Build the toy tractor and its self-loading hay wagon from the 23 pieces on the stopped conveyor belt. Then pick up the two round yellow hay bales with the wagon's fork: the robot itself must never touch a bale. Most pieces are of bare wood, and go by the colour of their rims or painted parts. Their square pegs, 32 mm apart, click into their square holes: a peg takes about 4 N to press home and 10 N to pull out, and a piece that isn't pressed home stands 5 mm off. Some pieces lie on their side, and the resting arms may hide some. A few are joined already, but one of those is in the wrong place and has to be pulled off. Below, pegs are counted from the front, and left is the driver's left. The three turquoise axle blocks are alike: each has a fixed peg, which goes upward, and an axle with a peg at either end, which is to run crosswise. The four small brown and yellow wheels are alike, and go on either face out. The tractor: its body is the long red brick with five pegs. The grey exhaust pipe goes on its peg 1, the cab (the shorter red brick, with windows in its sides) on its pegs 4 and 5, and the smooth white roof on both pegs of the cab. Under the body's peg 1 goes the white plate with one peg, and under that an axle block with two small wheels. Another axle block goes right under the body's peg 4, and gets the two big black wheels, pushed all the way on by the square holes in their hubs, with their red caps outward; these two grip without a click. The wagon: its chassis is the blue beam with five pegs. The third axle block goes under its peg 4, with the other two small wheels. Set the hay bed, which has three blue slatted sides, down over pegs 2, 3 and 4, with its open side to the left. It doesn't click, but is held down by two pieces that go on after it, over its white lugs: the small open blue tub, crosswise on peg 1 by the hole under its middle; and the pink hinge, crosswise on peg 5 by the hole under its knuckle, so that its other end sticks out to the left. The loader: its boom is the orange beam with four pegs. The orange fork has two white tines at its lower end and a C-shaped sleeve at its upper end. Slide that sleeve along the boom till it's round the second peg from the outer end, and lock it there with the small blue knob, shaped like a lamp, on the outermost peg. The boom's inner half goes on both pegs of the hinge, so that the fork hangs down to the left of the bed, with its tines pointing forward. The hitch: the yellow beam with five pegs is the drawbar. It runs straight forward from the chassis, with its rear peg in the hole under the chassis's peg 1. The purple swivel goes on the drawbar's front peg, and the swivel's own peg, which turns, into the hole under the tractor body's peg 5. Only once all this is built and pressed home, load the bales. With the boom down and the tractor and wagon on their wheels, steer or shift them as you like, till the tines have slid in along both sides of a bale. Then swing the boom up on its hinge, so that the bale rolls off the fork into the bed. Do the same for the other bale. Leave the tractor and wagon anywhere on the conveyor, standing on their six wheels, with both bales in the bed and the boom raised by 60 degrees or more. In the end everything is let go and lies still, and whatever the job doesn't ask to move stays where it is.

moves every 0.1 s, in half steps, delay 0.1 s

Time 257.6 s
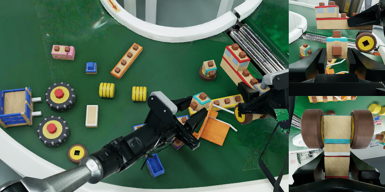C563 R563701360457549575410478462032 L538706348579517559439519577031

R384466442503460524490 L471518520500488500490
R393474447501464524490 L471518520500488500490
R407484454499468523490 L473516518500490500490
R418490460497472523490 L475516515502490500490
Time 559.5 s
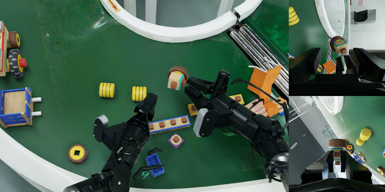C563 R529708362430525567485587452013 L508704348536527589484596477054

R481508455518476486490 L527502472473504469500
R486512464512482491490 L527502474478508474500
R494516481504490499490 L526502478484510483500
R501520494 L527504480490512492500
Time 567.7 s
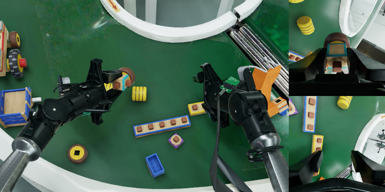C563 R538724363471581551469442576063 L489708365557551564497580440031

R427544452452514532500 L512476477492514483490
R426544448452512532500 L514476477492514483490
R430540447453510528500 L514476477495512485490
R432538449454508526500 L514474477494512483490
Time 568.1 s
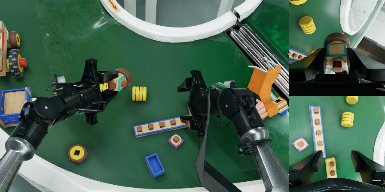C563 R526730357457584533492460591063 L486707364559551562495579439031

R441532453459504521500 L514474479494512483490
R450528453464502516500 L516476478492512483490
R462520457471498510500 L518476478492512481490
R472514461477496507500 L520474478494512481490
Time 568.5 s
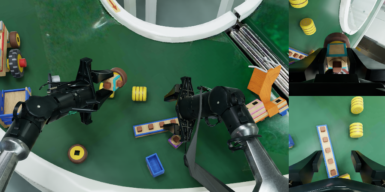C563 R517735353447583520504479598063 L484706364560551561495579439031

R483508469484494501500 L522476479494512483490
R492506473491492498500 L525476481494510483490
R497504474493490497500 L529478482494508483490
R499504474495490495500 L529478482494508483490
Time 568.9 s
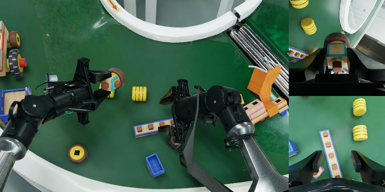C563 R514736352445582517507485599063 L483705363561551560494579439031

R499504474495490495500 L529480482494508483490
R499504476495490495500 L529480482492508483490
R500504480497492496500 L525482485493508485490
R501502485499494496500 L520486490495504487490
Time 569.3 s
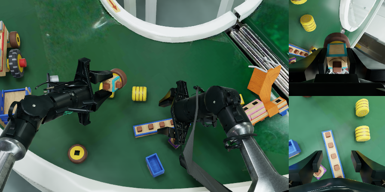C563 R513736350445582514505487599063 L484704362564550559495579439031

R504500491 L513492493496502491490
R503500493 L505496497
R501500496 L504500497
hold
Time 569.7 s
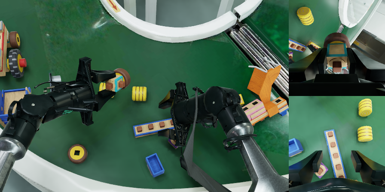C563 R514736349446583513503487599063 L486702361567548557498578438031

hold
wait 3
R490512500498498500500
R480524500
R480534500495498497500
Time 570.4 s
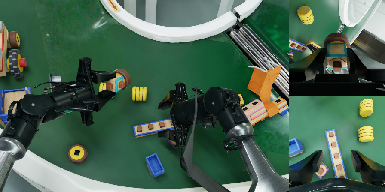C563 R513737348446583512502487599063 L486702361567548557498578437031

R484540503493500495500
R491538508491502494500
R495534507491502494500
R501528506491504496500
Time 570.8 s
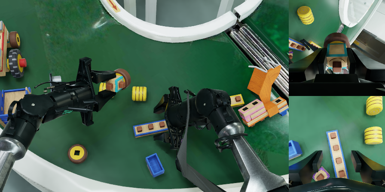C563 R511743348448585508500490600063 L486702361567548557498578437031

R507524505493504497500
R505514505496504499500
R505508505
R505504505498504500460
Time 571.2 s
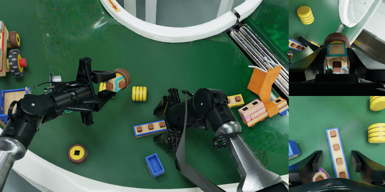C563 R511746348449586506500493600063 L486702361567548557498578437031

R505502505498504500460
R505504505498504500460
R505504505498504500467
R505504505498504500468
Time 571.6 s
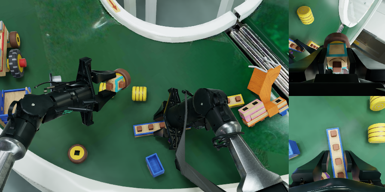C563 R511746348449586506500493600034 L486702361567548557498578437031

R505504505498504500468
R502488502502502502490
R502472498505502505490
R502462500509502506490
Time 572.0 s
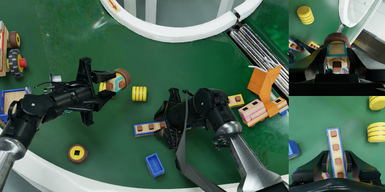C563 R511746348449586506501493600034 L486702361567548557498578437031

R503450504512502508490
R498452509514500509490
R493460507514498507490
R493474506509498506490
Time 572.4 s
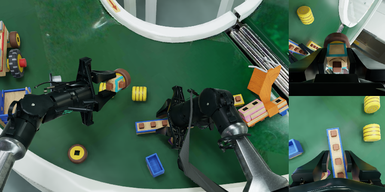C563 R512741348447584510503490599034 L486702361567548557498578437031

R493482504507498503490
R495486503507500503490
R495486503505500503490
R495486503505500503490
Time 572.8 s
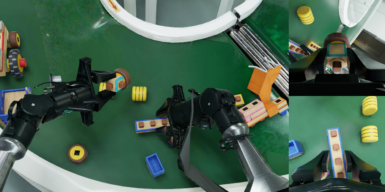C563 R512740348447584511503489599034 L486702361567548557498578437031

R495486503505498503490
R495488503
R495490503
R496494503
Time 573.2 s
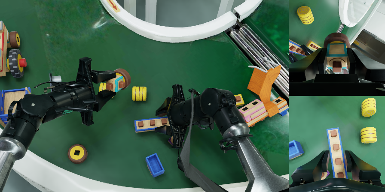C563 R512739348446583511502488599034 L486702361567548557498578437031

R498496502
R498496502
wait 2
R524484499500510500490
R548470496498518498490
